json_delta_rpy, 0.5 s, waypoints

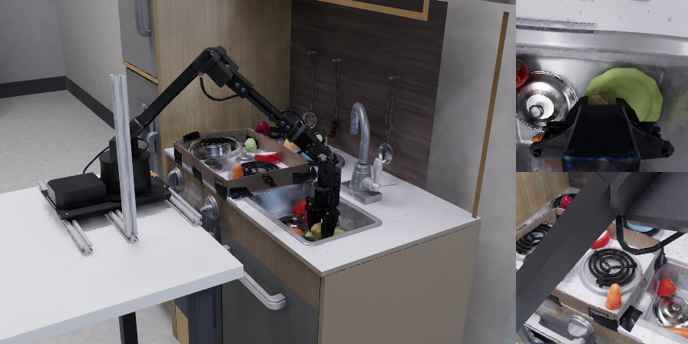R 316 -254 -34, 0 0 -100, 8 -100 0, 31. Camera -386 -1137 558, 49 78 -39, 85 -53 0

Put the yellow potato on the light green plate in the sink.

{"arm": {"position": {"x": 2.0, "y": -1.3, "z": 1.0}, "rotation": {"roll": -0.5, "pitch": -0.4, "yaw": 0.5}, "grip": 0.00}}
